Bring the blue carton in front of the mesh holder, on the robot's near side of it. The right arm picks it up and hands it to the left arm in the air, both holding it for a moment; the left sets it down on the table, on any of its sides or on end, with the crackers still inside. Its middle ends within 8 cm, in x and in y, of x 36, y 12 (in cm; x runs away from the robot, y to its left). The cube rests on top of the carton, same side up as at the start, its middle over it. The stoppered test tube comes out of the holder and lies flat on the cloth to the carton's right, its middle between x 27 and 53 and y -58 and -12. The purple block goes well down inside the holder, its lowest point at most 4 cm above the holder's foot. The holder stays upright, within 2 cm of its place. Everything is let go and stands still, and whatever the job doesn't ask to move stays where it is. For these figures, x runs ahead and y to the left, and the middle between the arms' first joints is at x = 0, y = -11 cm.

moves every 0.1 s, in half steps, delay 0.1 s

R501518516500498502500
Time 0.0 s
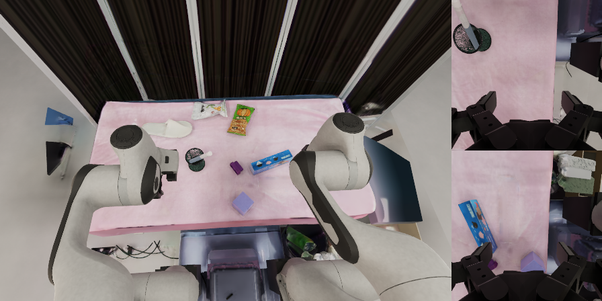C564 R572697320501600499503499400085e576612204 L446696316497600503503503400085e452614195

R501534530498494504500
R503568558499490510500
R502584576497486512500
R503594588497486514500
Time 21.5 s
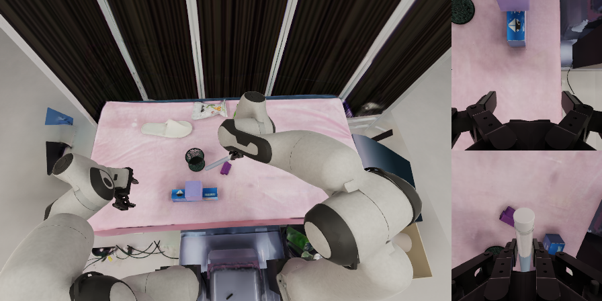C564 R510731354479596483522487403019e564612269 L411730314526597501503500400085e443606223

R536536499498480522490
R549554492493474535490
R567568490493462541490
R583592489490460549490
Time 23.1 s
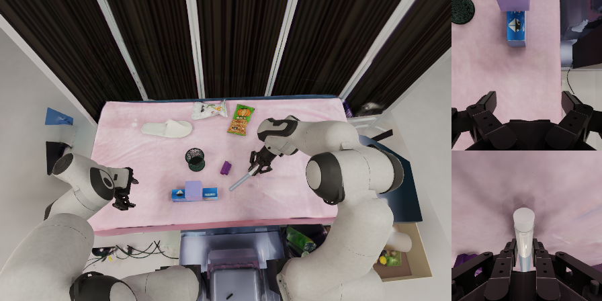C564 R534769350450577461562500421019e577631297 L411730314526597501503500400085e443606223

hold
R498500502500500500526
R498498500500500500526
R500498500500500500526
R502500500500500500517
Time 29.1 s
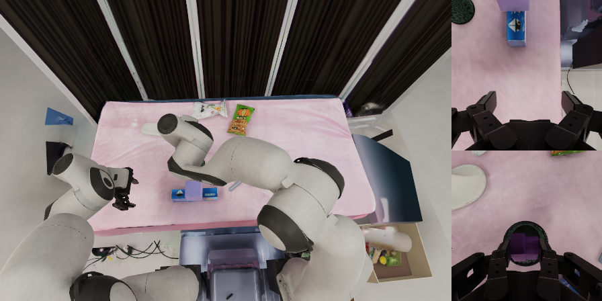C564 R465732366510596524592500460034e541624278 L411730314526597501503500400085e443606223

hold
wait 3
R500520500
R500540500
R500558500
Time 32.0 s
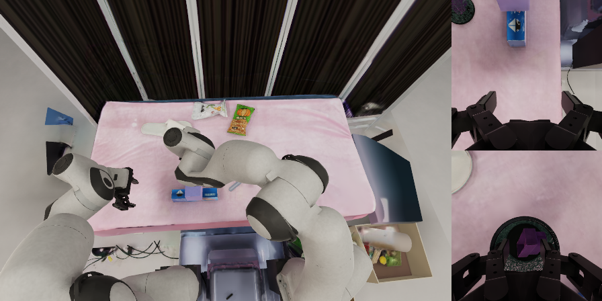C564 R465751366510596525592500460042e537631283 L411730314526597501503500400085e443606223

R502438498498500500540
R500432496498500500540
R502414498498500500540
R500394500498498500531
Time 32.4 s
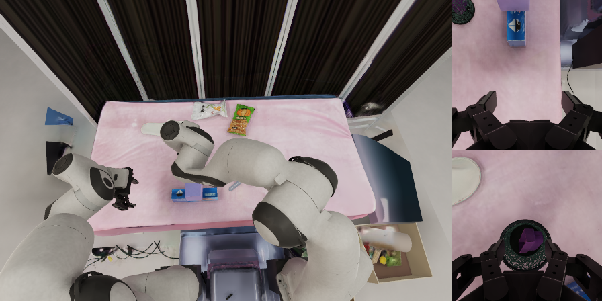C564 R466739366510596525591501460059e540626279 L411730314526597501503500400085e443606223

R500406498498498500522
R500434498498500500513
R500482498
hold
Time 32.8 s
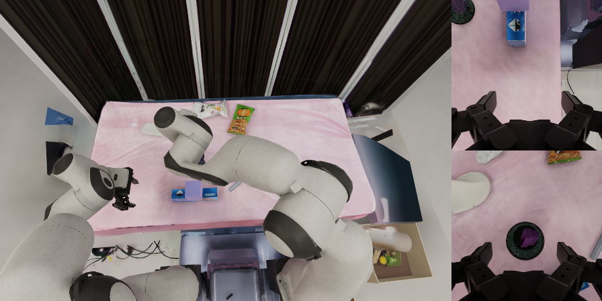C564 R466722365510596525592501460085e543621275 L411730314526597501503500400085e443606223

hold
hold
hold
hold
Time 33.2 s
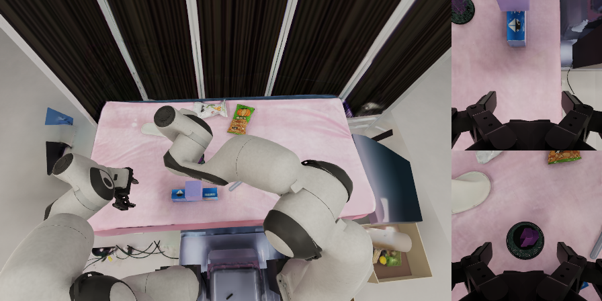C564 R466722365510596524592500460085e543621275 L411730314526597501503500400085e443606223

hold
hold
hold
hold
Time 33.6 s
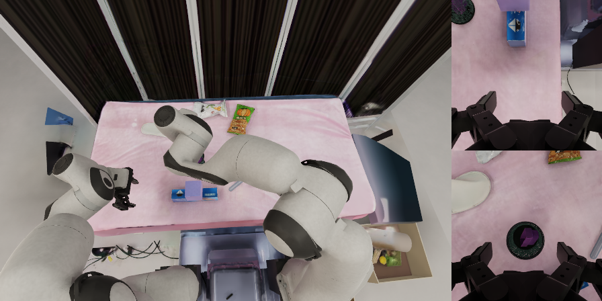C564 R466722366510596524592500460085e543621275 L411730314526597501503500400085e443606223

hold
hold
hold
hold
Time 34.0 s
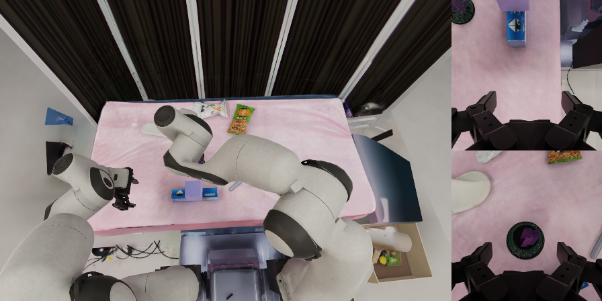C564 R466722366510596524592500460085e543621275 L411730314526597501503500400085e443606223

hold
hold
hold
hold
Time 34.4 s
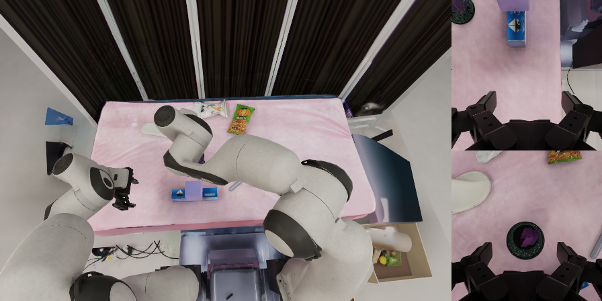C564 R466722366510596524592500460085e543622275 L411730314526597501503500400085e443606223

done
